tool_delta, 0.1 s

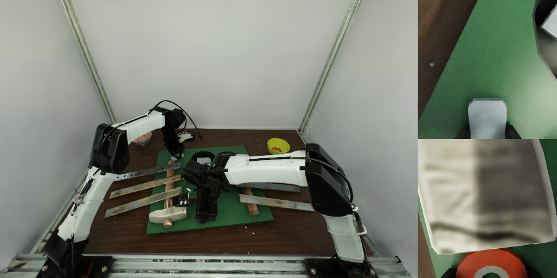R -15 613 332, -21 98 0, 1 0 100, 56. L -146 613 625, 12 99 9, 60 0 -80, 29. Camera 665, 1 63 77, 100 -1 0

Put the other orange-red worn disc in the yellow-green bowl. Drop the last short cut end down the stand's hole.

R498508454500499503483 L503501458502504500483
